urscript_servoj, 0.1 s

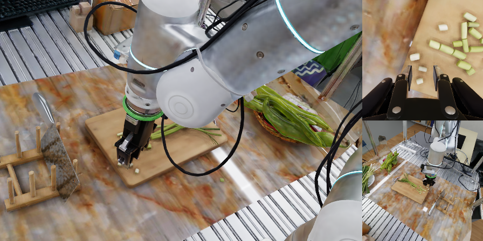R joints 19 -15 8 137 -4 62 5, 427 102 45, 0 0 -100, 44 -90 0, 32. Camera -18 467 793, 48 -53 -70, -54 -81 24
servoj([0.3303, -0.2601, 0.1437, 2.3981, -0.0705, 1.0882, 0.0818])
rq_move(171)

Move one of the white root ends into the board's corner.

servoj([0.3317, -0.2700, 0.1414, 2.4008, -0.0736, 1.0980, 0.0843])
rq_move(172)
